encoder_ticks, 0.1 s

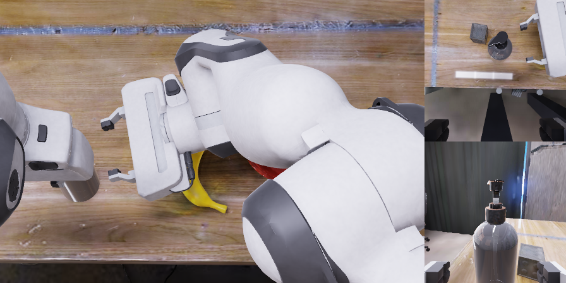R joints 33 35 -5 -117 100 109 -106, 450 171 132, -18 95 -25, 98 19 0, 78. L joints 1 -38 1 -159 1 121 45, 328 258 313, 0 0 -100, 1 -100 0, 78. Camera 9 11 1140, 41 0 -91, -1 -100 0
2424,2451,1988,716,3185,3284,842,78,2055,1615,2055,236,2055,3423,2562,78

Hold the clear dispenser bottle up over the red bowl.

2443,2486,2015,753,3225,3325,837,78,2055,1615,2055,236,2055,3423,2562,78
